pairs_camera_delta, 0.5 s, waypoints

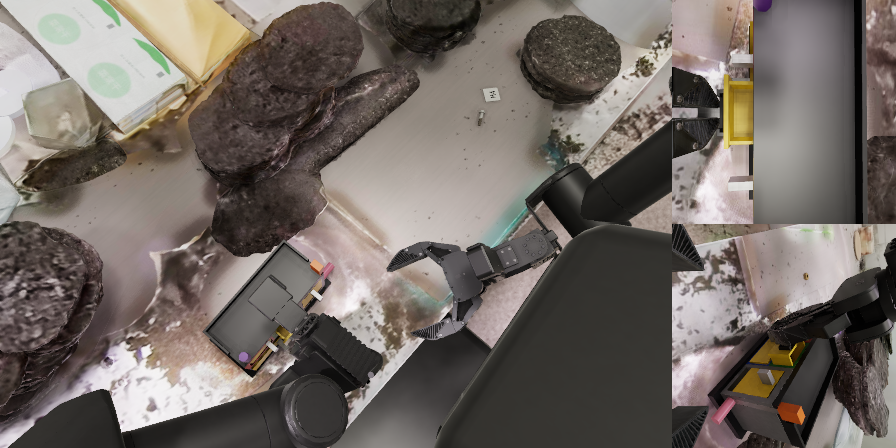R 92 132 844, -85 41 34, -32 -90 29, 108. L -48 193 842, -20 15 97, 63 -73 25, 10. Camera 946, 0 -31 -95

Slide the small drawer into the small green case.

R: position x=+0 y=+0 z=+0 | L: position x=-12 y=-10 z=+3 rotation rx=+0.5 ry=-0.5 rz=+0.1 grip=-3
